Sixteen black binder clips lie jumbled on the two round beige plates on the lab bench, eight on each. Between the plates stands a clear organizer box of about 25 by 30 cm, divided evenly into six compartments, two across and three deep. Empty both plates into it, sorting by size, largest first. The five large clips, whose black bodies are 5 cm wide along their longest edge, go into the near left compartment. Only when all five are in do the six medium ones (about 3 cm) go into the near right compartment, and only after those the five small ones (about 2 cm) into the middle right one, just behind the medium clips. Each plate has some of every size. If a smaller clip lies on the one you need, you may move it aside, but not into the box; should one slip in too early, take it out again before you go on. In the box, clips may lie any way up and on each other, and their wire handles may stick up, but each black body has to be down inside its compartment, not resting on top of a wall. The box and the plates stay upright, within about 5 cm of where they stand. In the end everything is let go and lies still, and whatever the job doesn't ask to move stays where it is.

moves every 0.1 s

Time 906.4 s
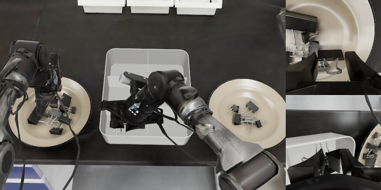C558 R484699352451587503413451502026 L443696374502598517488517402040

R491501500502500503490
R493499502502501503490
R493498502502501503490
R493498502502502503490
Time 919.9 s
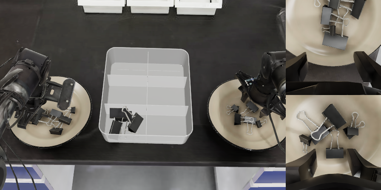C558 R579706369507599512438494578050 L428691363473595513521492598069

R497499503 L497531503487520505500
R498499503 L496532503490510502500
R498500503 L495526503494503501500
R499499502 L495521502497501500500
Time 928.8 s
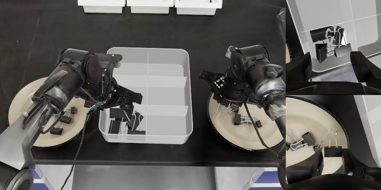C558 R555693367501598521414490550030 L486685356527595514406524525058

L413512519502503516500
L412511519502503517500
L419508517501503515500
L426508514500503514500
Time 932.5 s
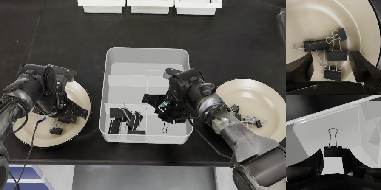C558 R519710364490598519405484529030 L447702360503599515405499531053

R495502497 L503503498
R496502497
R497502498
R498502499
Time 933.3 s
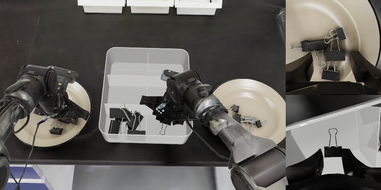C558 R518711363489598518405485528030 L447703360503599514405499531053

R500499500500500500514 L500502500500500500495
R500499500500500500510 L500503501500500500495
L500503501500500500493
L500502500500500500493
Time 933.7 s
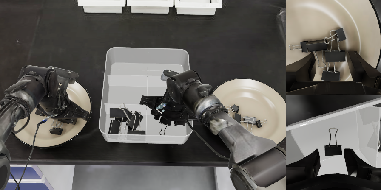C558 R518711363489598518405485528040 L447704360503599514405499531045

R500488499 L500501500500500500493
R501478499501500500500 L500500500500500500493
R501461499503500501500 L500500500500500500493
R501446499505500503500 L500500500500500500493
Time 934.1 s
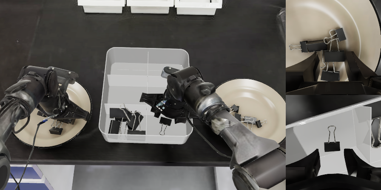C558 R517707363489598518405484528040 L447704360503599514405499531036

R511440499506505505500 L500500500500500500493
R521441498506510507500 L500500500500500500493
R548463497498524507500 L500493500500500500493
R571485497490535507500 L500485500500500500495
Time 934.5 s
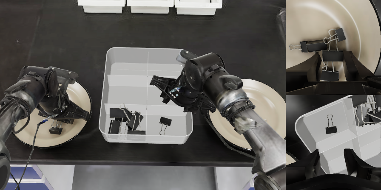C558 R525688362485596525412475541040 L447704360503599514405499531030

R584502496485542508500 L500471500501500499495
R587507494484544508500 L500458499502500499507
R585507492486544509500 L505450505504500499500
R583506491488544510500 L510449510505500499500
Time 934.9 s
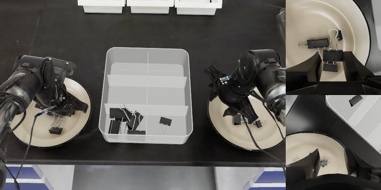C558 R553689360487598518446478581040 L448693361504598517405499531030

R576506491490541509500 L516462515505499499500
R569506493492538509500 L519475517505500499500
R553505495494530507500 L513487511503500499500
R542505495495524506500 L505495505
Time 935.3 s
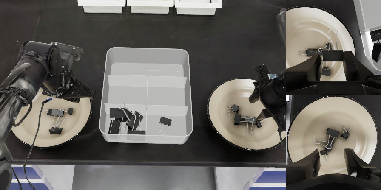C558 R575690358487598516485482597040 L454686366506597522405499530030

R523504496496513504500 L500497502
R510503496497506503500 L499495501
R502503496498502502500 L499495501
R500503496498501502500 L499496501
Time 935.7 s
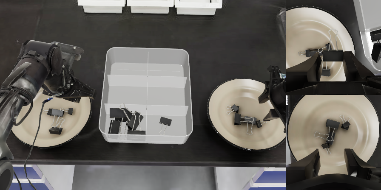C558 R579690358486598517493482598040 L454686366506598521405499530030

R501503496 L499496501
R501503496 L499497501
R501503497
R500503497
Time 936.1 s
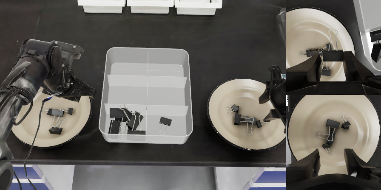C558 R579691358485598517494482598040 L454685366506597522405499530030

R500502497
R500502498
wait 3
R493503501497506497495 L511497498500500498500
R486505502496512495495 L522494497501500496500
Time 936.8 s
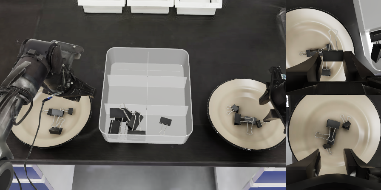C558 R579691358486598516498484599037 L455685366506597522405499530030

R480512503494517492500 L546492494501501493500
R477517504494518491500 L565489491501501489500
R482521504494515492500 L582489489500502486500
R488522504495511493500 L588491487500502484500
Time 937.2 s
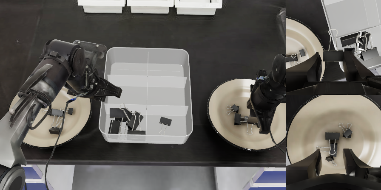C558 R572696358495599510514491599036 L471681364514596523405506531030

R495521504497506495500 L590494487499501483500
R499520504498503496500 L591495487499501483500
R501516504499500497500 L591493489500501482500
R501513504500499497500 L592491490501501481500
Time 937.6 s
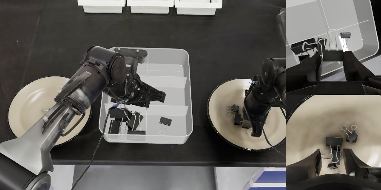C558 R571703358498600505519496598036 L502680358531593520408523533030

R501511504500499497500 L582504492498501484500
R501509503500499497500 L571518493496501488500
R501507502 L546536496495501494500
R501503502 L526546499494500498500
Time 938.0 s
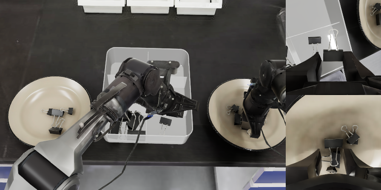C558 R571706359498600504519497598036 L521690354537592514411531532030

R501501502 L514545502497500498500
R501501502 L510540503499499498500
R500501502 L509530503501500497500
R501501502 L509523502501500496500
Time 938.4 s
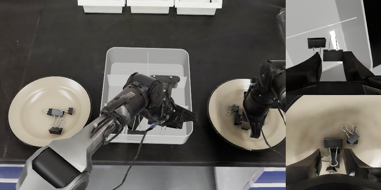C558 R571706359499600504519496598036 L522705355535593511410530530030

R500500502 L509511500501501496500
L508501500501500496500
L507495500501500496500
L507493500501500496500
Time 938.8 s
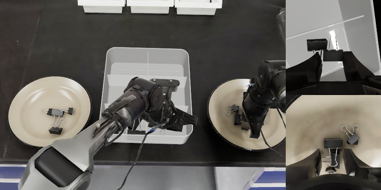C558 R571706359500600504518496598036 L522708355535593511410531531030

L507494499501500496500
L507494500501500496500
L505494500501500497500
L504494499
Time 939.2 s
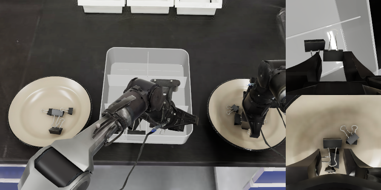C558 R571706359500600504518496598036 L523708354538592511411533530030

L502495500
L502496500
L501497500
L501498500
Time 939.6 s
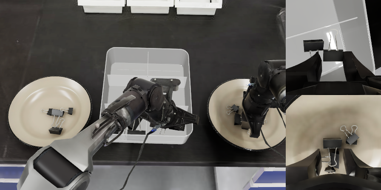C558 R571706359500600504518496598036 L524707355538592512411533530030

hold
hold
hold
R500500500500500500495 L500500500500500500514
R500500500500500500495 L500500500500500500510
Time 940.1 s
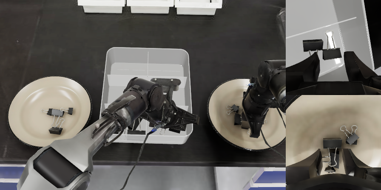C558 R571706359500600504518496598032 L524707354538592512411533531039

R500500500500500500493
R500500500500500500493
R500500500500500500493 L500489500
R500500500500500500493 L500479500
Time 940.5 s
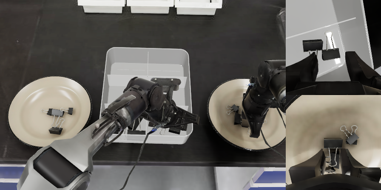C558 R571706359500600504518496598022 L524706355539591512411534531041

R500500500500500500493 L499458499502500499500
R500500500500500500493 L498441498503500498500
R500500500500500500493 L484436498504497498500
R500500500500500500494 L470438497504495498500
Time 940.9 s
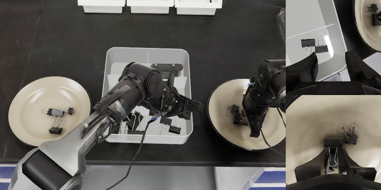C558 R571706359500600505518495598014 L524690354542590515412535533041

R500494499500500500494 L445464498499492504500
R501488499500500500495 L424490501494489509500
R501474499504500500495 L410509502491487512500
R500462499507500501495 L407515500491486513500
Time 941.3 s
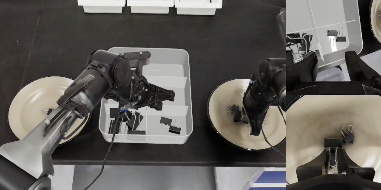C558 R571702360500600508518492598012 L502679354535592518407531521041

R500451498510500501506 L408514499493487512500
R501448496510500501500 L409513498494488511500
R500455495509500501500 L408513497494488511500
R500462496507500501500 L408515497493488511500
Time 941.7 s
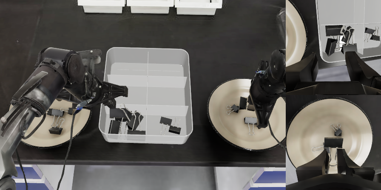C558 R571687361500598519518481597012 L473679355524595519403523507041

R500477496504500501500 L408516496493488511500
R500489497 L408517494493488511500
R500494499 L415517493493489510500
R500496499 L422517493493489509500
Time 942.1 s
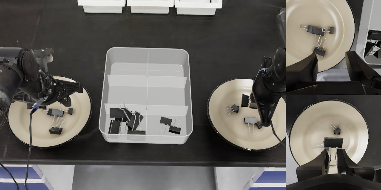C558 R571683360500598521518480596012 L446680357513597520401514493041

R500496499 L437516493494492507500
R500496499 L448516492494493506500
R500497499 L467515492494496505500
L481514494494498503500
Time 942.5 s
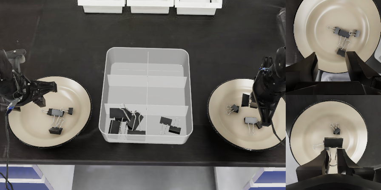C558 R571683360500598521518479596012 L433680357508598521402511486041

L489514495494499503500
L492514495494500502500
L493514495494500502500
L493514495494500502500
L494513495495499502500
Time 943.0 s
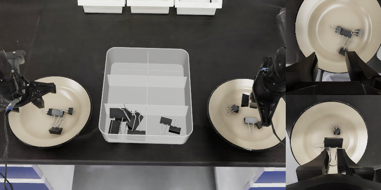C558 R571682360499598521518479596012 L432682356507598519401509486041

L495510496496499501500
L496506497
L498504498
L499502498
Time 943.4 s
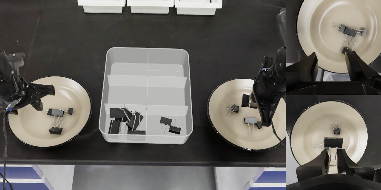C558 R571682360499598521518479596012 L431683356506598516401508485041

hold
hold
hold
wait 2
R491501500500493499500 L510504497500506500513
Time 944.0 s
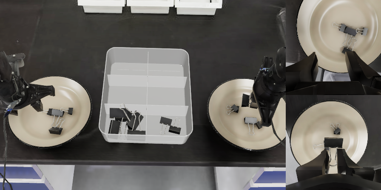C558 R571682360499598521518479596012 L431684355506599516401508485044

R481501499500486498500 L519508493500512499513
R461502498501471495500 L528515491501517499507
R445502497502460493500 L536518493502520498500
R432502497504451492500 L531518498503516498500
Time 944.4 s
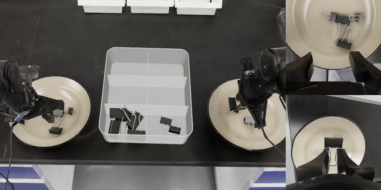C558 R560682359497598522486478596012 L437690350508599511400508501053

R428503498505447491500 L523518502503510498500
R426504499507445491500 L514517506503505498500
R426504499508445492500 L510517507503503498500
R427504500510447492500 L509518507502502499500
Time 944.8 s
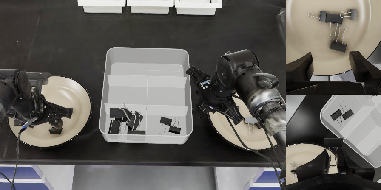C558 R537684357492597523431478569012 L440696351510599512401509507053

R428504501512448493500 L509517506
R443516502507460494500 L509516506
R458528503502471494500 L508515506
R477535505498485495500 L508514506
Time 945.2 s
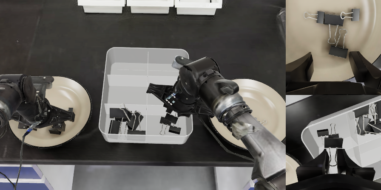C558 R520691357488597522407482531012 L440701351509599512401508508053

R488536504496493497500 L508513506
R493535504498497498500 L508508505
R493533504499499499500 L507504504
R493529504 L507501503
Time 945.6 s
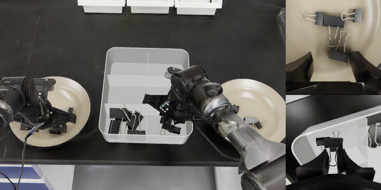C558 R519701357491598517405486529012 L441703352509599512401508508053

R493527503 L507500503
R494517502 L507500503
R493508502 L507500503
R493501502 L505500503
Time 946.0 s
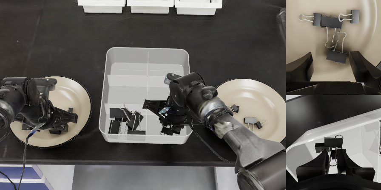C558 R520708358491598516405487529012 L442703352510599513401509508053

R494500501 L503500502
R494499501
R494499501
R495499501
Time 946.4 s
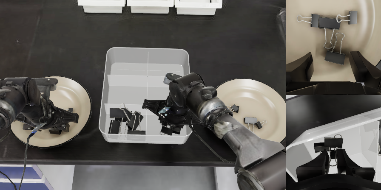C558 R519708358491598517405486529012 L442703352510599513401509508053

R497500501
R498500501
hold
hold
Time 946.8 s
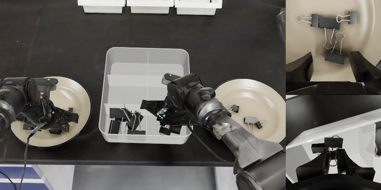C558 R518708358490598517405486528012 L442703352510599513401509508053

hold
hold
R500500500501500500514 L500502500500500500495
R500500500501500500512 L500505500500500500495
R501500499500500500506 L500505500500500500493
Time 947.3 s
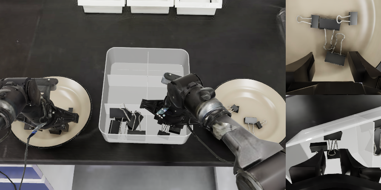C558 R518708359490598519405485528024 L442704353510599514401509509048

R502500498 L500504499500500500493
R502500498 L500502499500500500493
R501500498 L500501499500500500493
R501487497 L500501499500500500493
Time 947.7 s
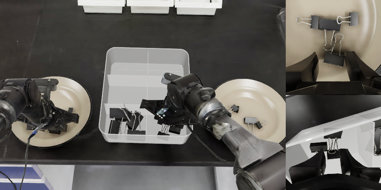C558 R518708358490598518405485528024 L442705353510598514401509509037

R501475497500500500500 L500501498500500500493
R510454499502499501500 L500501498500500500493
R517435502505499502500 L500500499500500500493
R546447505504498500500 L500492499499500500493
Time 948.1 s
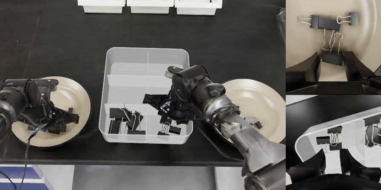C558 R521696357490598519405485527024 L442705353510598514401509509033

R572467507502498497500 L501485498499500500495
R590488506499497494500 L505470498500499499507
R594500504498497494500 L509457501
R594502503498496494500 L516449502502498499500
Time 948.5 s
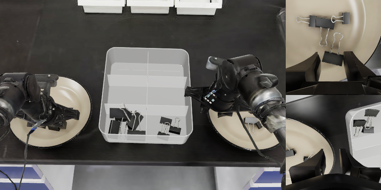C558 R549691357494598517404490525024 L445697352511598514401510509033

R593501504499495495500 L521447502503497499500
R587500506500495496500 L519455500502497499500
R581500506501495496500 L516462500
R565501505501496497500 L507476500
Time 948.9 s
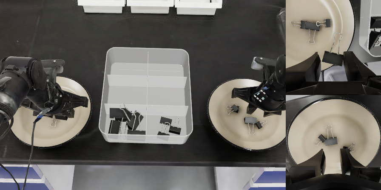C558 R577691357498599516402494521024 L452685353513598516401512507033

R552501504501497497500 L502486500
R530501503 L498491500
R515501503 L497493501
R505501503 L498492501
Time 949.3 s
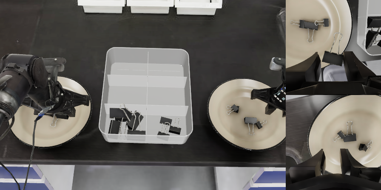C558 R587691357499599516402496519024 L452683353513598515401512507033

R503501503 L498492501
R503501504 L498494501
R503501504 L499496500
R503501503 L499498500
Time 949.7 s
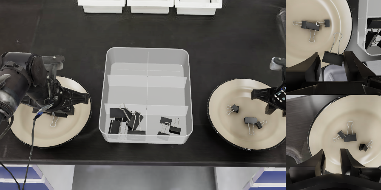C558 R587691357499599517402496519024 L452682353512598516401511506033

R502501503
R501501502
R501501502
hold
